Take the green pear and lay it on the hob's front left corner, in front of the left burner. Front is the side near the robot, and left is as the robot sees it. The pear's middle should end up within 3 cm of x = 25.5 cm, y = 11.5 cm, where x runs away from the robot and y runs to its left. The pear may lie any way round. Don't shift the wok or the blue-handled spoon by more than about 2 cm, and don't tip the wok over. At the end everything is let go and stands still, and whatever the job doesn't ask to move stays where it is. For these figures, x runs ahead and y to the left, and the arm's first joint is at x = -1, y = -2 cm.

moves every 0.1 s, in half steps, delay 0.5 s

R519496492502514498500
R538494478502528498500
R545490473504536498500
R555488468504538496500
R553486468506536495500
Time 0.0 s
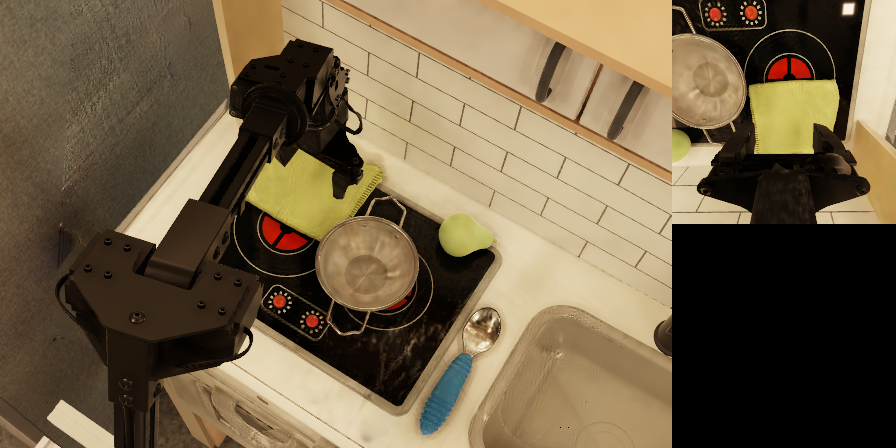C564 R497695358503600502419501559056

R551488469506536495500
R551488469504536496500
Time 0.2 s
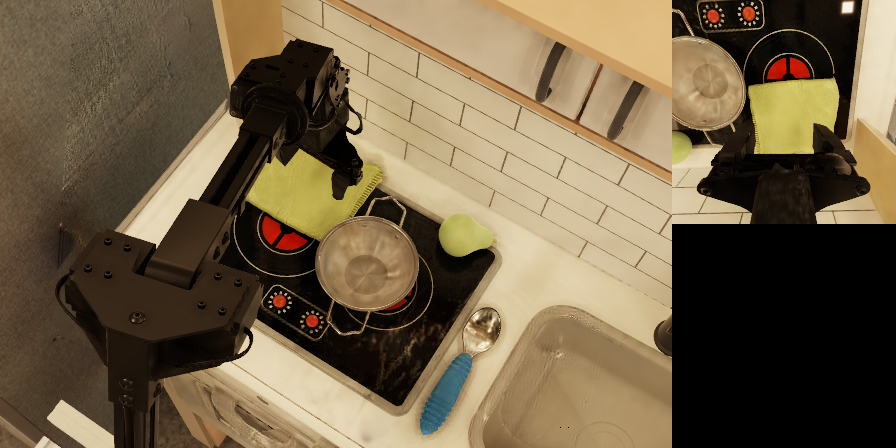C564 R498695358503600502422501563056

R553488468504536496500
R553490468504536496500
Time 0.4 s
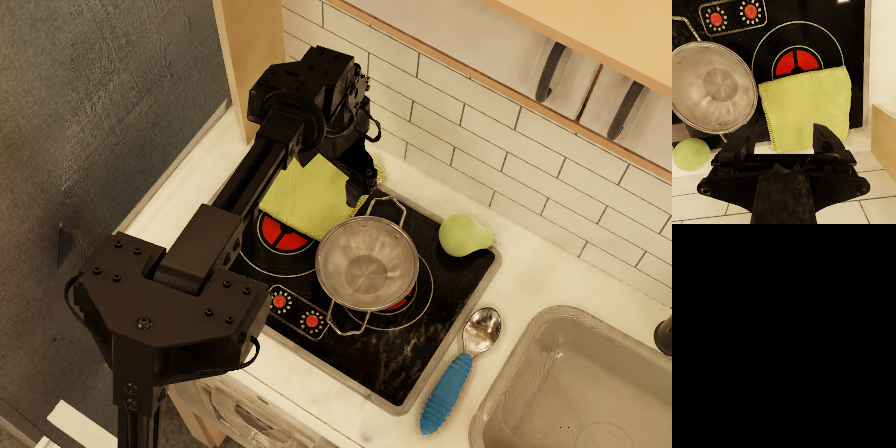C564 R502694356504600503431500572056

R553492470504536496500
R534494480504522498500
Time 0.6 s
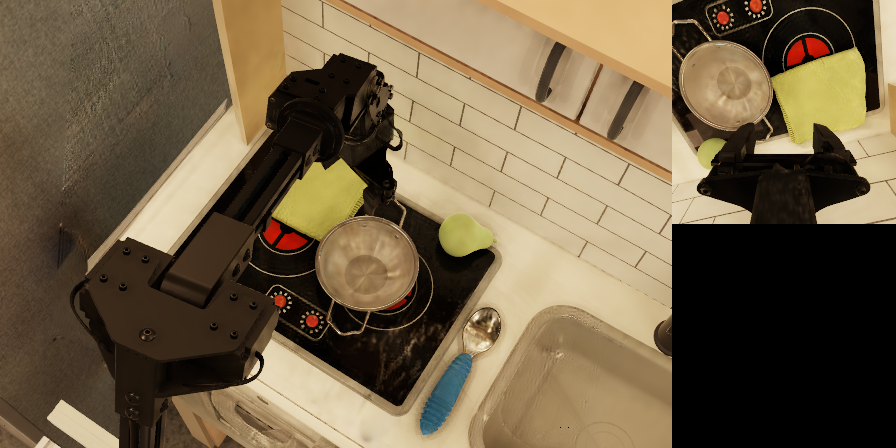C564 R507693353505600504441500580056

R530500483504518498500
R532502483504522498500
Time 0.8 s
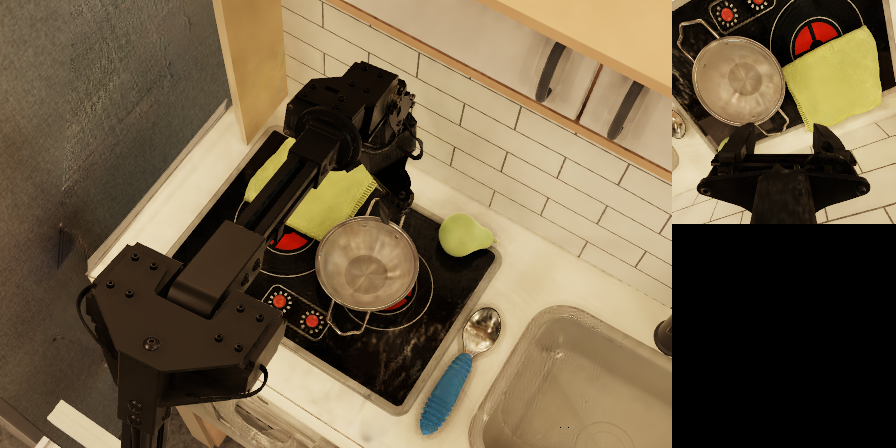C564 R511692351507600505451499587056

R532504481502522498500
R523502486500514498500
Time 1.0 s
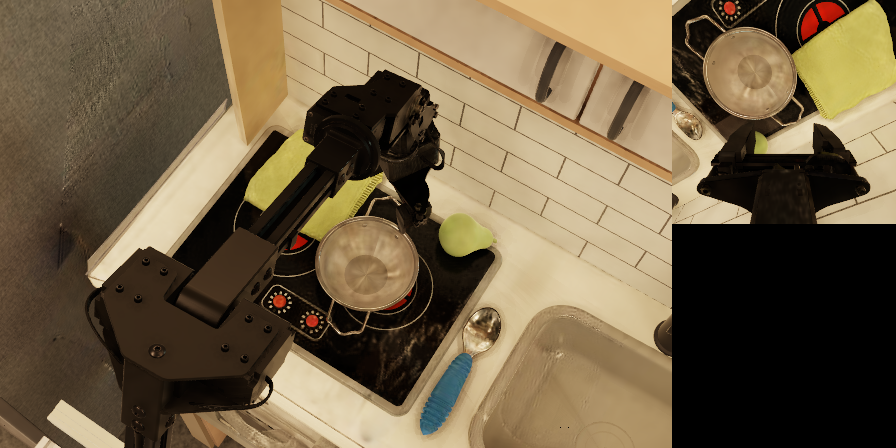C564 R516692348509599505463499593056

R519504490502510498500
R517506492502510498500
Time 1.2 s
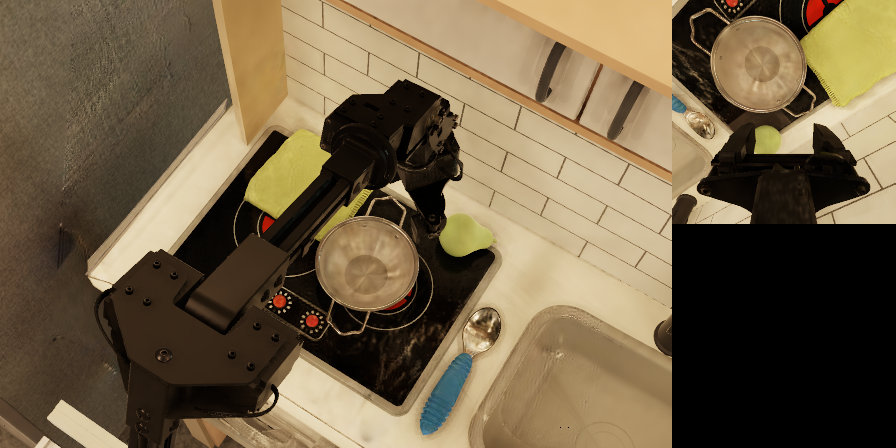C564 R519692346510599505470498595056

R517510488500512498500
R517512488500512498500
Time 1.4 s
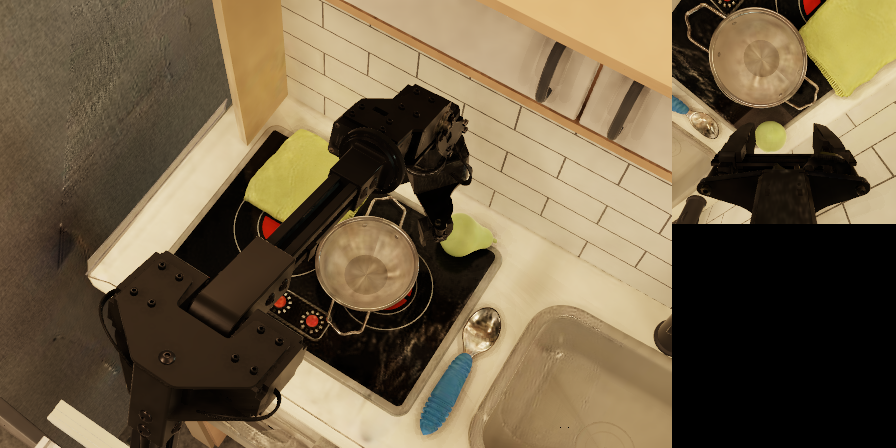C564 R521691345511599506477497597056

R517510490500510498500
R517512488500510500500
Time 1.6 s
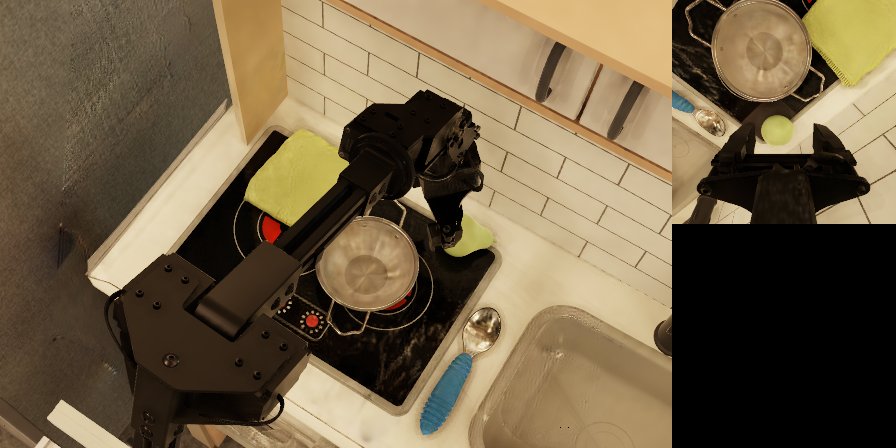C564 R523691344512599506481496598056

R513508489500510500500
R509504491
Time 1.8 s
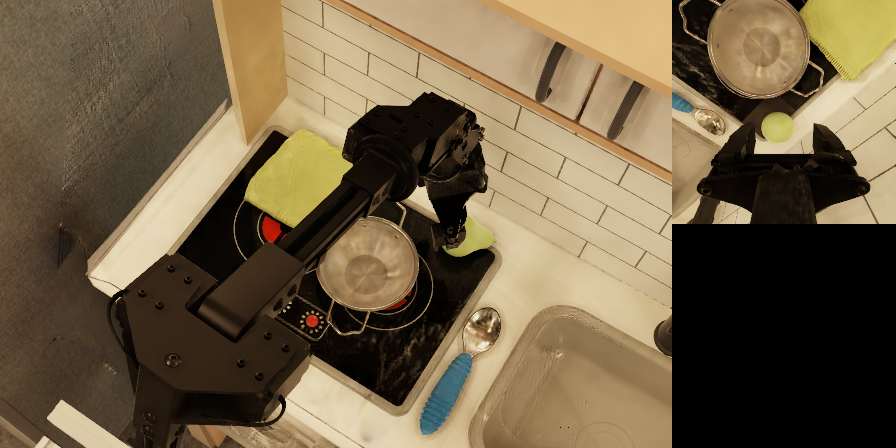C564 R525692344513599507485495599056

R505502493
R504502496
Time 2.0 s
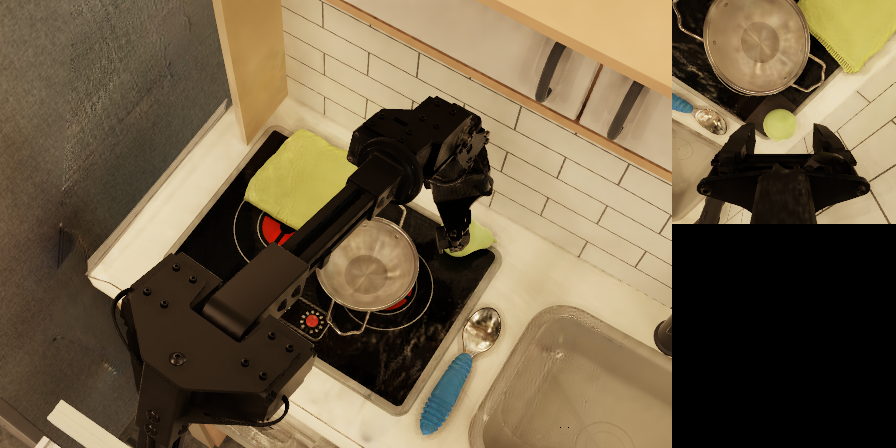C564 R526692344514599507489495599056

R504502496
R503502494
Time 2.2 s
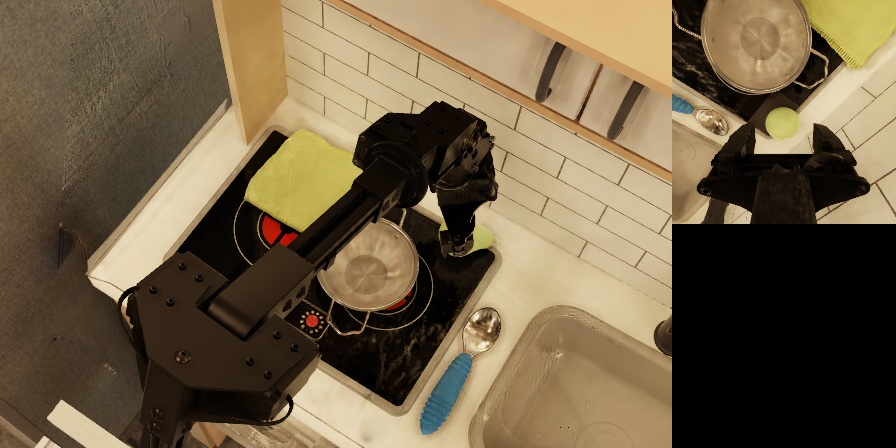C564 R527693343514599506492495600056

R503502494
hold
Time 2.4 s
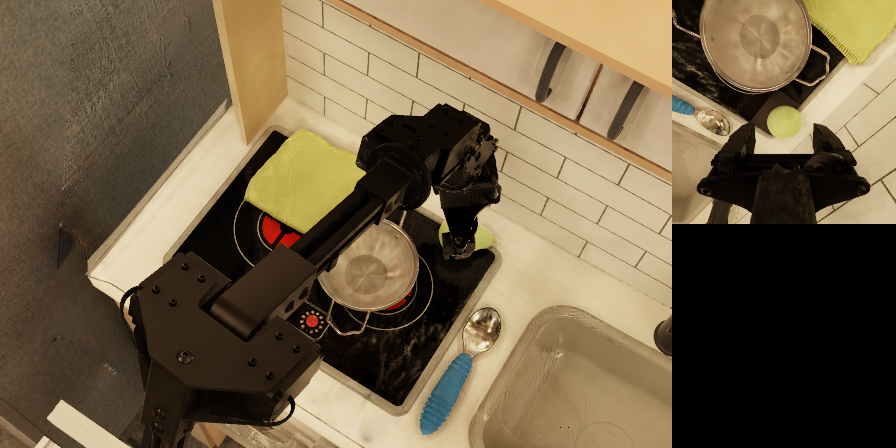C564 R527693343514599506493494600056

hold
hold
hold
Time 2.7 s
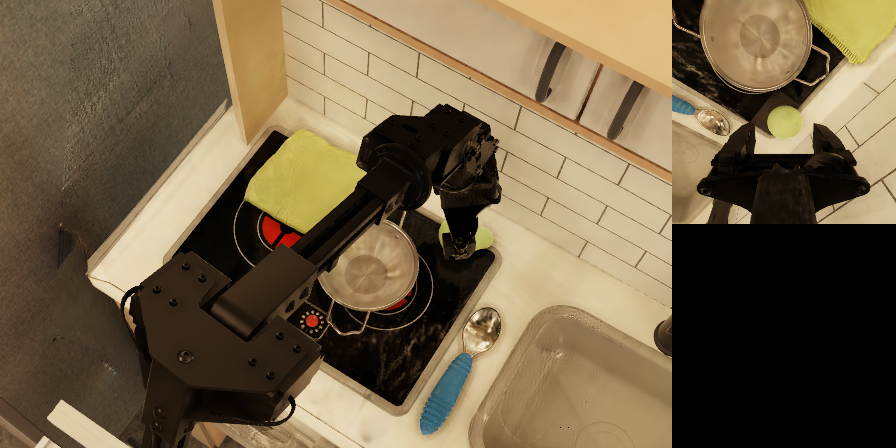C564 R528693343514599506493495600056

R504526504
R511550507
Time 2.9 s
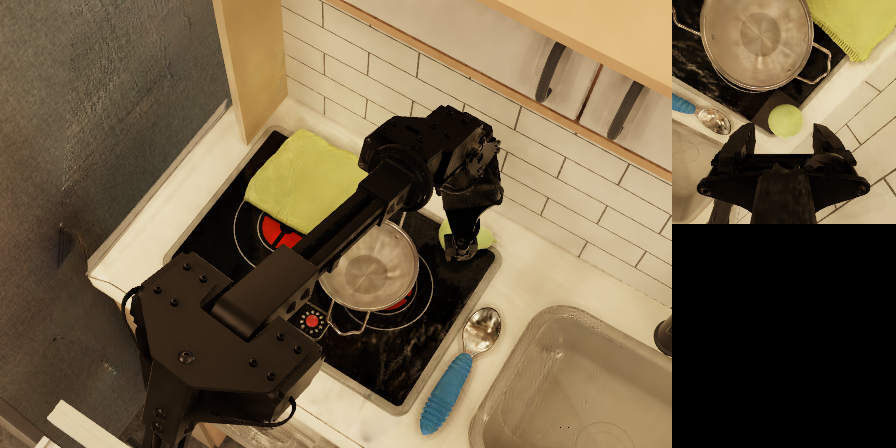C564 R528693343514599506494495600056

R513566507
R513570505496498502500
R506544501
R502518498498500500495
